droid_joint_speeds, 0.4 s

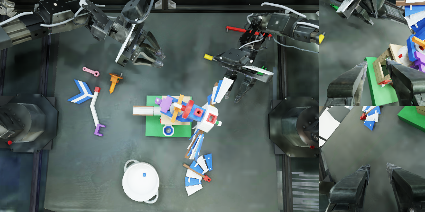R joints -54 15 32 45 92 -109, 87 -217 95, -86 24 -46, 48 69 -55, 23. L joints 44 15 17 97 -62 -95, 178 6 172, -38 -85 -36, -85 18 49, 28. Camera 2 -4 694, 9 2 -100, 1 -100 -2

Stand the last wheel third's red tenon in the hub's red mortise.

[0.06, -0.07, 0.11, -0.18, -0.09, 0.10, 0.62, 0.00, 0.00, 0.00, 0.00, 0.00, 0.00, 0.53]
